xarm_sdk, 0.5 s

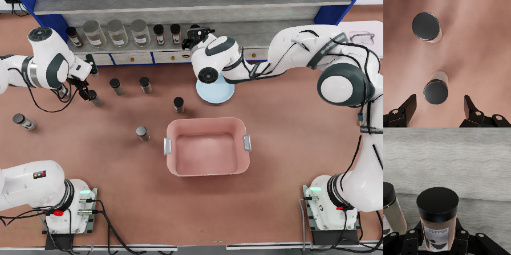R 677 8 166, 88 12 -45, 14 -99 -1, 44. L 426 471 126, -1 -1 -100, -92 -38 1, 72. Camera -88 27 1045, 35 0 -94, -1 -100 -1
right.set_servo_cartesian([676.8, 7.8, 166.3, -179.2, -63.0, 7.0])
right.set_gripper_position(417)
left.set_servo_cartesian([425.9, 471.4, 125.8, 179.3, -0.3, -67.6])
left.set_gripper_position(688)

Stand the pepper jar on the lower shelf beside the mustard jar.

right.set_servo_cartesian([683.0, 23.1, 155.9, -180.3, -62.9, 9.5])
right.set_gripper_position(38)
left.set_servo_cartesian([432.9, 475.0, 105.5, 180.1, 0.3, -66.8])
left.set_gripper_position(686)
